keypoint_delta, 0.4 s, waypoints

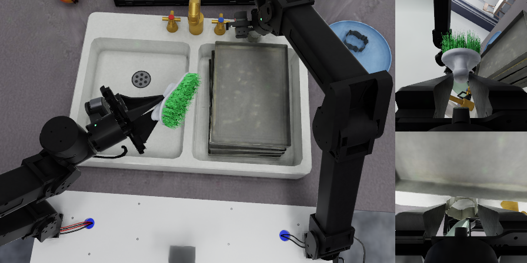R 154 731 517, -3 89 45, -100 1 -7, 53. L -67 600 253, 87 -4 49, 26 89 -38, 23. Camera 816, 1 95 31, 100 -1 0

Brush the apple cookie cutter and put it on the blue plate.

R499497500459500497542499503 L499501501495477508507518491
